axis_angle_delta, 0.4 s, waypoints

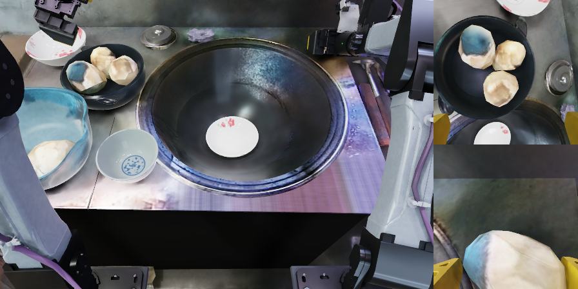R 637 -313 40, 81 20 -55, 15 -98 -14, 74. L 466 278 230, 43 22 -88, 89 -27 37, 85. Camera -64 0 544, 57 1 -82, 0 -100 -1

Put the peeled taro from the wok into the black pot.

right position: -1.9 2.7 4.6; rotation: 0.33 -0.86 0.38 3.9; gripper: 3.4
left position: -0.1 -0.3 0.1; rotation: -0.77 -0.05 -0.63 1.1; gripper: 8.4
